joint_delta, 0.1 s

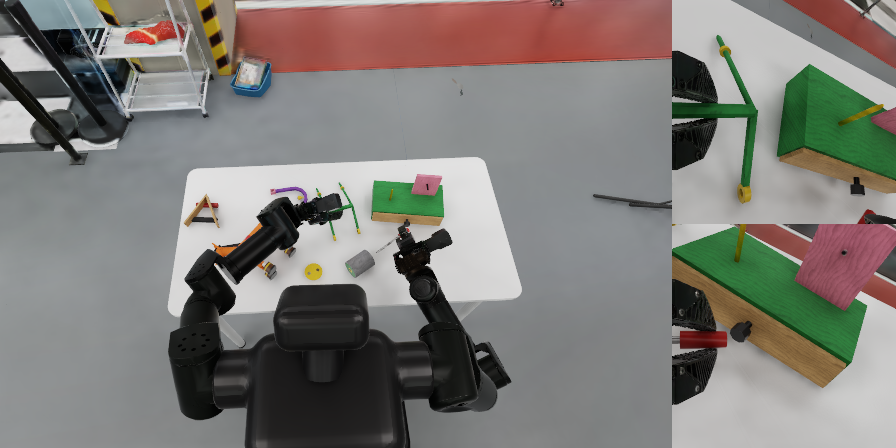R joints 1 -29 16 -108 -92 -5 -54, 516 -279 62, 72 -11 -69, -65 -47 -60, 17. L joints -52 17 -64 -70 7 29 -28, 615 -51 68, 46 -56 -69, -89 -26 -38, 14. Camera -96 -15 1280, 47 -2 -88, -3 -100 0

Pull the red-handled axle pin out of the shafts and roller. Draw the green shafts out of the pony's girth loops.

R500500500500500500500483 L489504480502522496512486
